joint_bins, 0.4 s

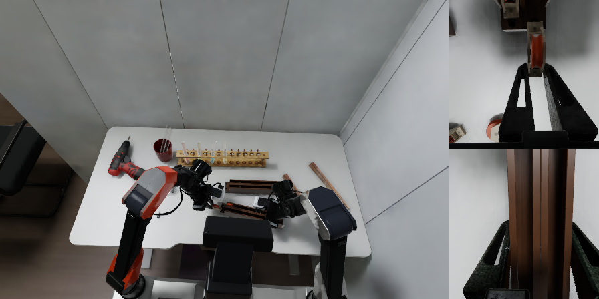R joints 20 113 -43 -3 26 -54, 276 -129 30, 8 49 -87, 99 -16 0, 42. L joints -30 123 -71 25 -24 68, 299 78 48, -7 -45 -89, -99 16 0, 13. Camera -92 4 1042, 56 3 -83, 8 -100 1

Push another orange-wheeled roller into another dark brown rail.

128 128 128 128 128 128 0 126 128 130 124 129 124 0
